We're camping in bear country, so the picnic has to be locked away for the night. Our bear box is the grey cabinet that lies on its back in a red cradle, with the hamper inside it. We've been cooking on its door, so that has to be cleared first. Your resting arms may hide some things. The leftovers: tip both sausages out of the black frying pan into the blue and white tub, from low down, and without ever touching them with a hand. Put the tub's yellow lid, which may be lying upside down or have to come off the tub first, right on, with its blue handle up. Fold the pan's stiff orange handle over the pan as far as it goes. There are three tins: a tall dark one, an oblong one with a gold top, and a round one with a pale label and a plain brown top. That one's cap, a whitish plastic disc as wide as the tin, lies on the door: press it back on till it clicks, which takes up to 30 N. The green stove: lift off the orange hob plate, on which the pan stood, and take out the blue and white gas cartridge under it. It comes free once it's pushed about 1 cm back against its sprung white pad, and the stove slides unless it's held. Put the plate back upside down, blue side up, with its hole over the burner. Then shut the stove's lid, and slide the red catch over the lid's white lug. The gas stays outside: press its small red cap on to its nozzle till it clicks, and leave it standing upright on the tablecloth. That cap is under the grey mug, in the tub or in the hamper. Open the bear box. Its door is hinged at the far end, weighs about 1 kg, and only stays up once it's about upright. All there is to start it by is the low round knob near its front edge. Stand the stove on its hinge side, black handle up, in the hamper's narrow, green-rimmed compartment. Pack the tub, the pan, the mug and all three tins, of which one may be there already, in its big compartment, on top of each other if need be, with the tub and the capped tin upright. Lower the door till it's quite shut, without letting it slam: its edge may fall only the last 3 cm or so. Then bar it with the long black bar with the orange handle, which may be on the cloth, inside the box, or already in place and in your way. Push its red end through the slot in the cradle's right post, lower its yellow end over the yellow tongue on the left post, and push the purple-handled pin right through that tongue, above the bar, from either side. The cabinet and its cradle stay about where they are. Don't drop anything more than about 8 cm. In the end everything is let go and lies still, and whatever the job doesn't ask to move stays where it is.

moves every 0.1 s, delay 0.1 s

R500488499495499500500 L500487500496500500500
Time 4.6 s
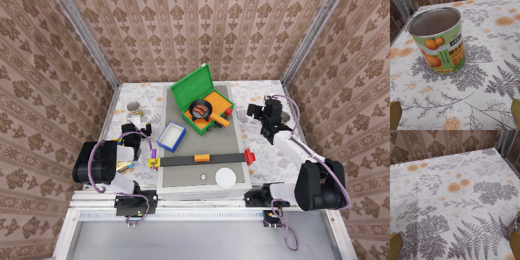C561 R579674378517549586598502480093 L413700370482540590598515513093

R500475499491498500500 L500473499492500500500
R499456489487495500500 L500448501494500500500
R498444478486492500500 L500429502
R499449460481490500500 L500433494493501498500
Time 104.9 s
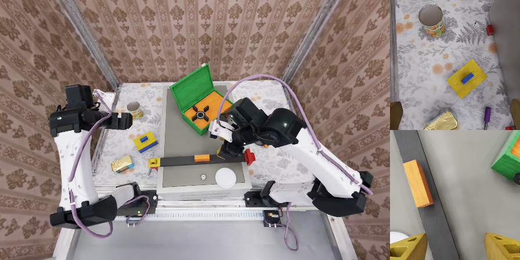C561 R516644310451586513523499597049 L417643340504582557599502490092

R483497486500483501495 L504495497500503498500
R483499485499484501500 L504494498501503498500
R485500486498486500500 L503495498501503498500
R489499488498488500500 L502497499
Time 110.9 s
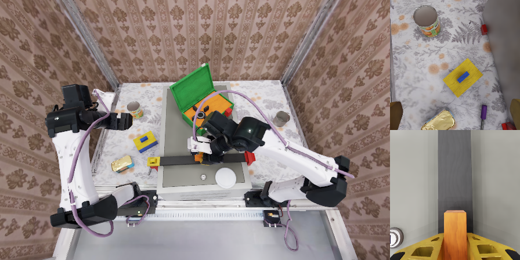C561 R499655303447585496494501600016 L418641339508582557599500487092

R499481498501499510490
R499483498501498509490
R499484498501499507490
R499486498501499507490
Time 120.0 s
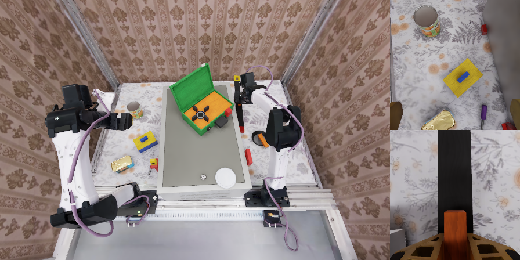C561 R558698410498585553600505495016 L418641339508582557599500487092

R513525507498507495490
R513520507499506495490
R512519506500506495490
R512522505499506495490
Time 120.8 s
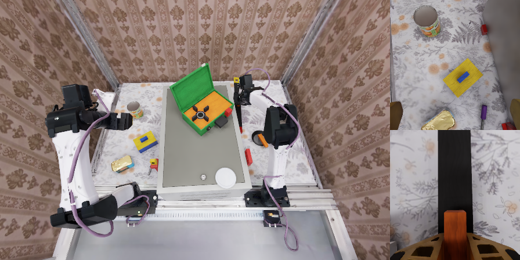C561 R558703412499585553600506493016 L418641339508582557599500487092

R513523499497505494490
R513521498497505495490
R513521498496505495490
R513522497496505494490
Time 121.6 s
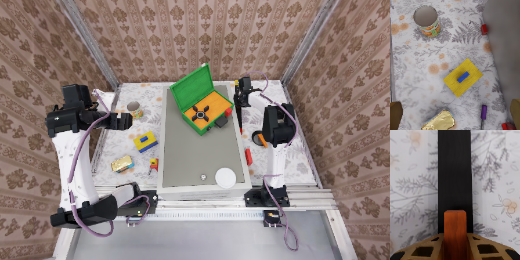C561 R561708412503586551600502490016 L418641339508582557599500487092

R503501499
hold
hold
hold
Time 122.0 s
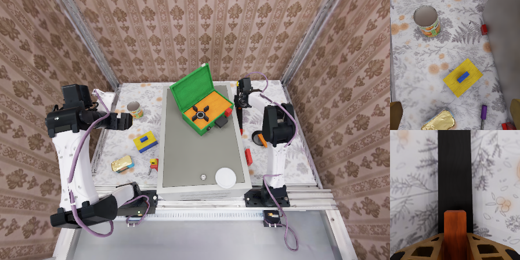C561 R562709412506586550599500488016 L418641339508582557599500487092

hold
R498499499
R498499500
R498499500
R498498501
R498498501
R498498501500499500525
R499498501500499500525
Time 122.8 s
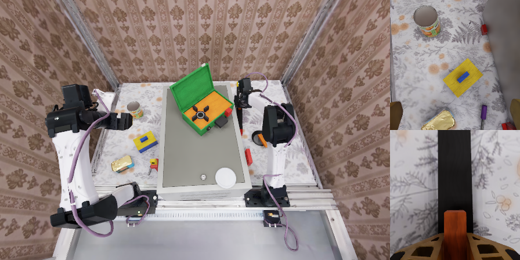C561 R562710412506586550599500488018 L418641339508582557599500487092

R499498501500499500520
R499498500
R499498500
R499498500
R499490495
R498482489498499500500
R497465483
R497447476500498500500
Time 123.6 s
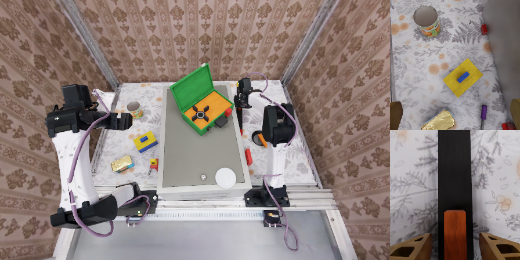C561 R562710411506587549599500488040 L418641339508582557599500487092

R496427478504497501500
R494416481507496501500
R493419481506495501500
R492425482505494501500
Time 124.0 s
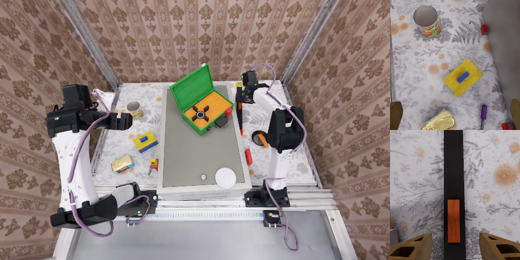C561 R563690408505584555599502488040 L418641339508582557599500487092

R491428481505493500500
R491427480505492500500
R488426476505491500500
R485425473505489501500
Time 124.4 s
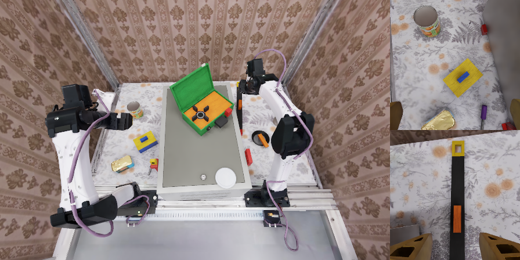C561 R562669406503579562600502491040 L418641339508582557599500487092

R480430465505487501496
R475434458504485500500
R468445449503482500500
R463451444502480499500
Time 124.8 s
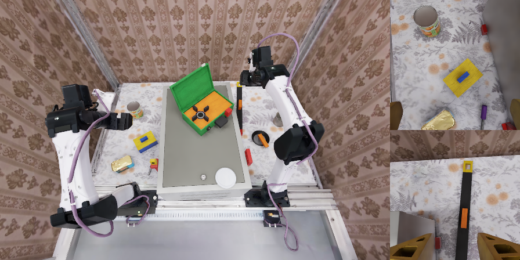C561 R556648400497573568600503501037 L418641339508582557599500487092

R464466444501481499500
R467477447499482499500
R470488451498484499500
R471499452496484498500
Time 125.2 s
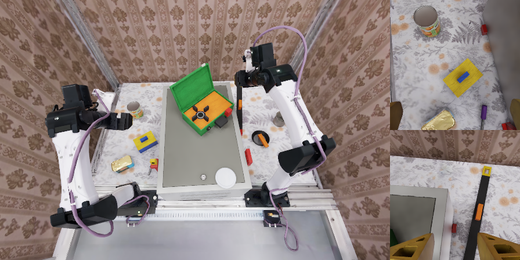C561 R545635387485570570598503518037 L418641339508582557599500487092

R471504452495484497500
R471504452495484497500
R472502452496485498500
R473502451496485498500
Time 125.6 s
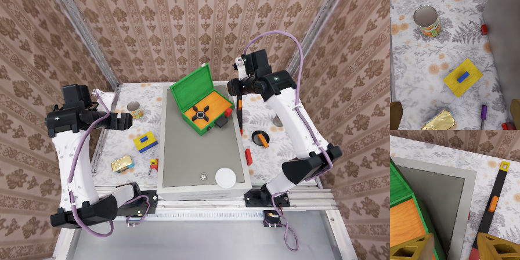C561 R536635375478572566595501531037 L418641339508582557599500487092

R474502452496485498500
R474502452496485498495
R475504452496485497495
R476505452496486497500
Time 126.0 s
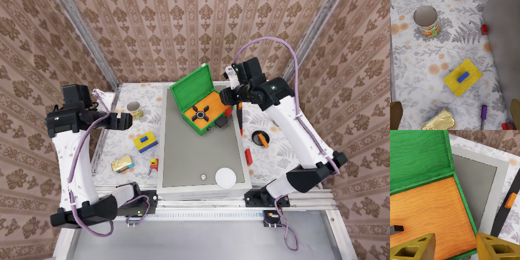C561 R526635363469573561590501544033 L418641339508582557599500487092

R478505454497486497500
R482504458497488498500
R487504464498490498500
R491503469498492498500
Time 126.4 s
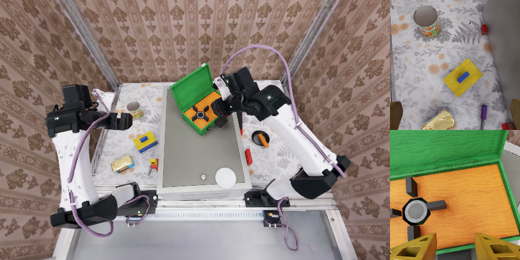C561 R516635351461574555582501557032 L418641339508582557599500487092

R494504474498493498500
R497504477498494498494
R500506480498495498494
R501505481498496498500
